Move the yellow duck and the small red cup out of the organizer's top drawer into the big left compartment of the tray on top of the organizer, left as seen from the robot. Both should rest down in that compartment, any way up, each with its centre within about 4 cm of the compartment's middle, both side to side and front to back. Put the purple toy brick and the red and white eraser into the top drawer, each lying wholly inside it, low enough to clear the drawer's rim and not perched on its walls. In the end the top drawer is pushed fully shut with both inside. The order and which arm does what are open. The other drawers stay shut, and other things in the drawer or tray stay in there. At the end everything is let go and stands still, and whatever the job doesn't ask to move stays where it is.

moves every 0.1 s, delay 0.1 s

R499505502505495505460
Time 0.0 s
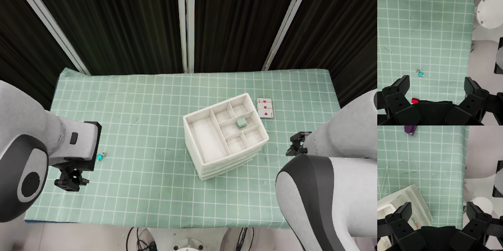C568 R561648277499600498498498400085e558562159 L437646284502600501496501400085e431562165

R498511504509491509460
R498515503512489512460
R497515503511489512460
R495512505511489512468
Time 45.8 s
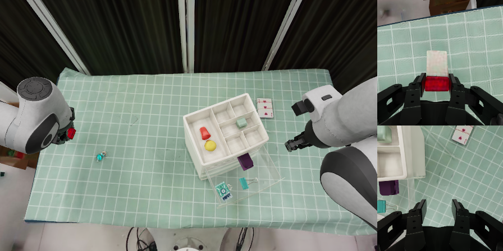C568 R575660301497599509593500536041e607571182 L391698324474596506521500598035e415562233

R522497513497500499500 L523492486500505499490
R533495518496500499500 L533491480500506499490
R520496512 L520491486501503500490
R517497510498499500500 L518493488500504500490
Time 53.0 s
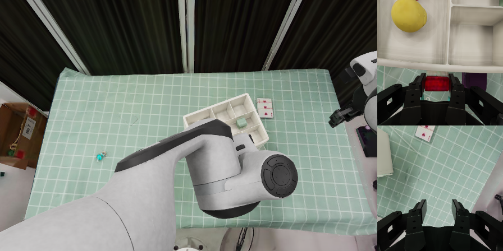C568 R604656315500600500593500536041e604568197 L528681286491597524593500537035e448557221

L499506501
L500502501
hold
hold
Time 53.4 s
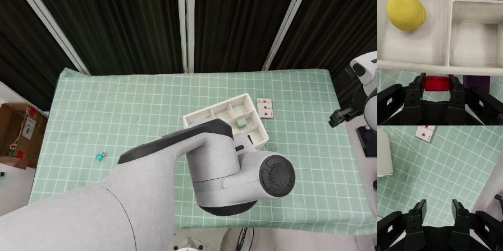C568 R604656315500600500593500536041e604568197 L528683287491597524593499537035e447558224

hold
hold
L499500499500500501514
L499500499500500501509
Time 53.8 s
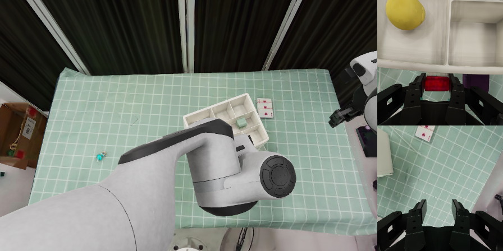C568 R604656315500600500593500536041e604568197 L528683286491597524593500537035e447558224

L500500500501500500509
hold
L502479494
L504457487
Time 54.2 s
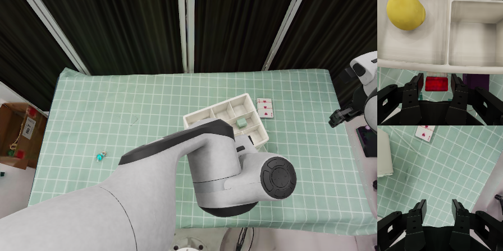C568 R604656315500600500593500536041e604568197 L528681286491597524593499537044e449557216

L511447477500501500500
L515457468498501500500
L519483468494500498500
L518498476493500498500
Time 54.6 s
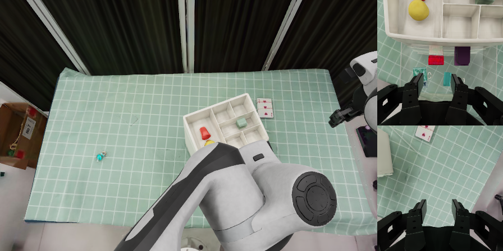C568 R604656315500600500593500536041e604568197 L534663275492597523593499537044e453556194

L521506472493500498500
L515503480496500499500
L512506483497500500500
L514514481497500499500
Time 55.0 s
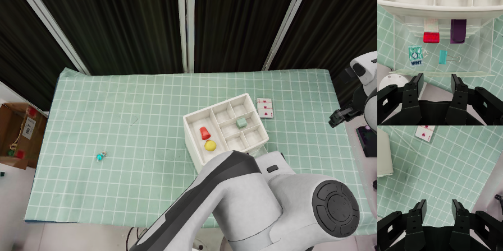C568 R604656315500600500593500536041e604568197 L540665267494598517593500537044e452556198

L518517476496500498500
L509522493
L499530508501500501500
L498526510
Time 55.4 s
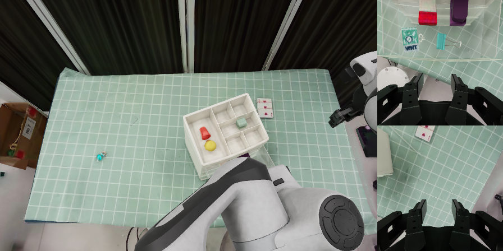C568 R604656315500600500593500536041e604568197 L544674262494599515593501536044e452556207

L498513512501500500500
L494499519504500501500
L492499522507500502500
L490504525506500502500
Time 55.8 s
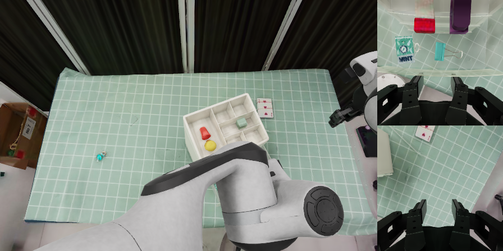C568 R604656315500600500593500536041e604568197 L542677269493598519593500537044e450557221

L488506531509500504500
L489505530511500504500
L494503520508500503500e504502505
L495502516506500503500
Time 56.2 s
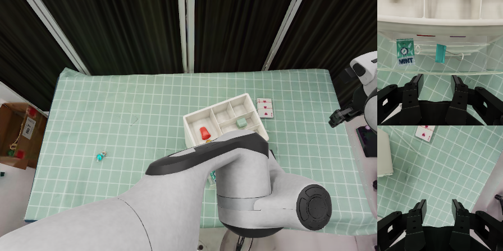C568 R604656315500600500593500536041e604568197 L537680280488594531593500537044e450558224

L494501517507500503500
L493501519508500503500
L496502513505500501500
L497502510
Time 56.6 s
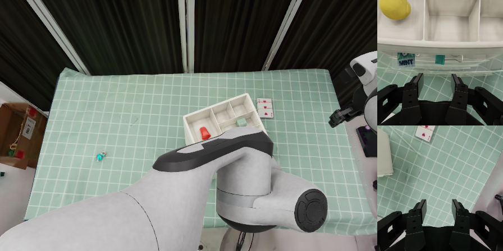C568 R604656315500600500593500536041e604568197 L535680286485591539593500536044e451559225

L498501509
L498501509
L499501505e503500499
L499501504e504500497
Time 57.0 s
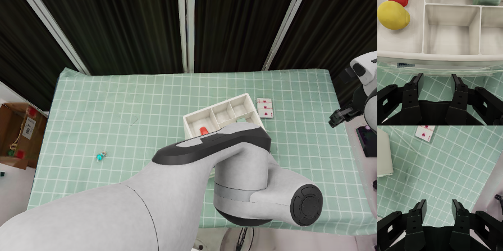C568 R604656315500600500593500536041e604568197 L533680290485591540593499537044e451559226

L499500504
L497499506
L497500507
L499500504
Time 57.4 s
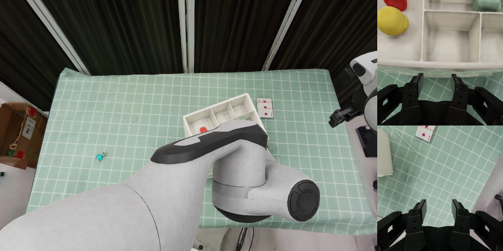C568 R604656315500600500593500536041e604568197 L533680291485591540593499537044e451559226

hold
hold
hold
L507489485497500500540
L513479469495500499540
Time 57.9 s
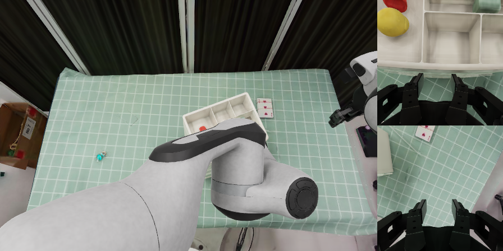C568 R604656315500600500593500536041e604568197 L534680290486591538593499537047e451558222

L511461468495500499539
L505453478495500499529
L502453487494500498520
L504455486493500498510
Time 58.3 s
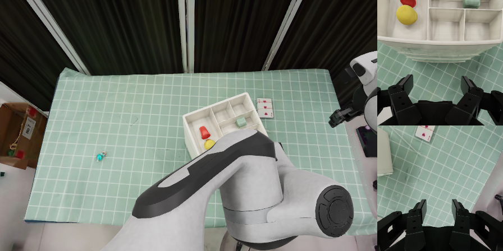C568 R604656315500600500593500536041e604568197 L538662280488594532593500536084e450555207

L502474489496500499500
L500492495
L498506501
L499504501
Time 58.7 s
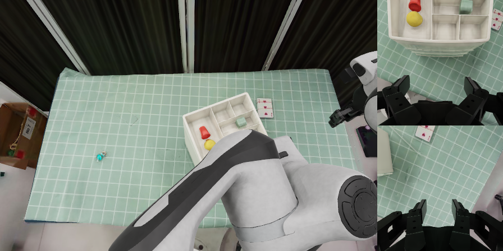C568 R604656315500600500593500536041e604568197 L538656277489595528593500536085e450555199

hold
hold
hold
hold
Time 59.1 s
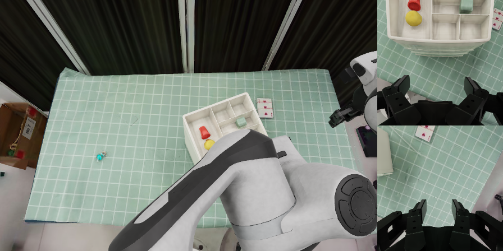C568 R604656315500600500593500536041e604568197 L538655277489595528593500536085e450555200

hold
hold
hold
hold
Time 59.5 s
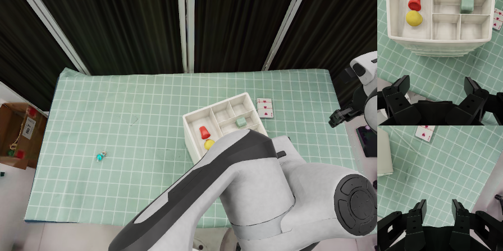C568 R604656315500600500593500536041e604568197 L538655277489595528593500536085e450555200

hold
hold
hold
hold
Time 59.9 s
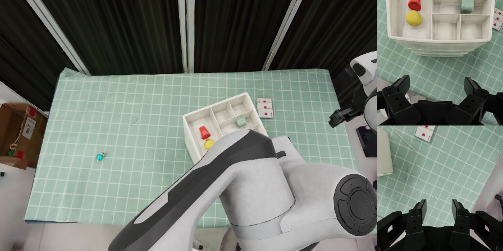C568 R604656315500600500593500536041e604568197 L538655277489595528593500536085e450555200

hold
hold
hold
hold
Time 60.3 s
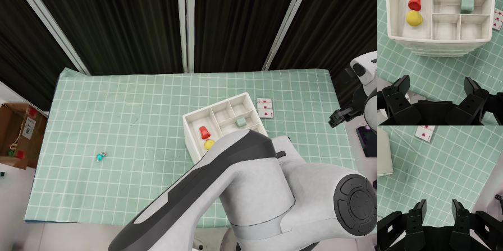C568 R604656315500600500593500536041e604568197 L538655277489595528593500536085e450555200

done
